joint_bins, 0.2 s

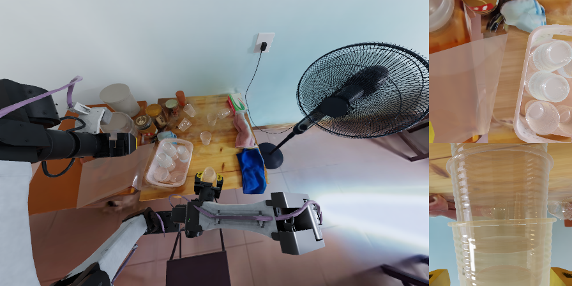R joints 86 130 94 -69 62 -73, 171 67 92, 88 -17 -45, 20 98 1, 61. L joints 18 68 84 -80 9 17, 238 363 288, 46 -1 -89, -1 -100 1, 94. Camera 46 73 638, 46 -6 -89, -6 -100 3

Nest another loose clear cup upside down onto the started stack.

130 123 132 119 125 131 201 128 128 128 128 128 128 254
